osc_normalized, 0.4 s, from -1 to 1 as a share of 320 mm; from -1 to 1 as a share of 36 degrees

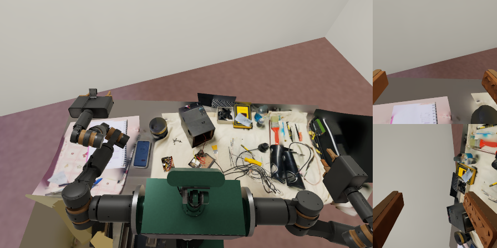R 184 -498 469, 92 2 -39, -39 1 -92, 47. L 456 403 469, 93 2 -38, 2 -100 -1, 72. Camera -130 32 1237, 50 -1 -87, 2 -100 2

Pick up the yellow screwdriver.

[0.010, -0.005, -0.001, 0.024, 0.032, -0.021, -0.27, 0.000, 0.000, 0.000, 0.000, 0.000, 0.000, -1.00]
